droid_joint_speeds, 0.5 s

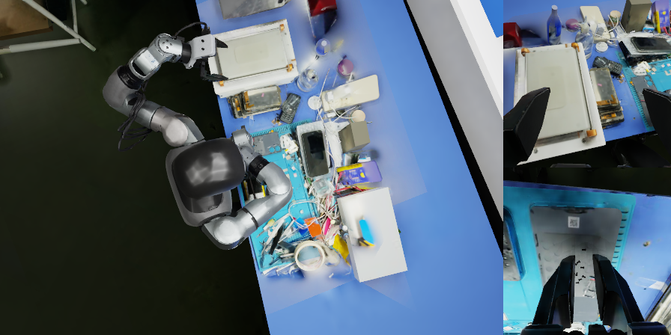R joints -93 1 97 -4 -13 29 72, 132 82 24, 1 -2 -100, 8 100 -2, 14. L joints 60 57 108 -31 -83 62 -46, 155 286 272, 77 -29 -57, -34 -94 3, 82. Camera 122 -50 1225, 1 5 -100, 94 -34 -1

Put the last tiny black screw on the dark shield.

[-0.03, 0.01, 0.05, 0.01, 0.07, 0.02, -0.07, 0.84, 0.00, 0.00, 0.00, 0.00, 0.00, 0.00, 0.00, 0.00]
